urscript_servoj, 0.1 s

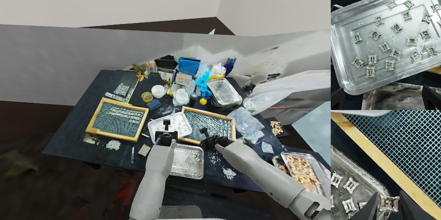R joints -11 -39 44 84 -43 -41 -1, 514 -196 70, 36 27 -89, 47 -88 -8, 25. L joints -3 -4 -17 -89 14 50 -23, 547 45 137, 56 -3 -83, -4 -100 0, 89. Torso joints -100. Base. Camera 160 62 943, 59 -1 -81, -1 -100 1
servoj([-0.1836, -0.6738, 0.7645, 1.4603, -0.7528, -0.7207, -0.0105]) # right
rq_move(184) # right
servoj([-0.0557, -0.0649, -0.2937, -1.5471, 0.2486, 0.8733, -0.3992]) # left
rq_move(3) # left
set_torso([-0.100])
set_base([0.000, 0.000, 0.0000])

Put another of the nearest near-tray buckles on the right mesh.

servoj([-0.2687, -0.6396, 0.7556, 1.3296, -0.7549, -0.7180, 0.0298]) # right
rq_move(214) # right
set_base([0.000, 0.000, 0.0007])
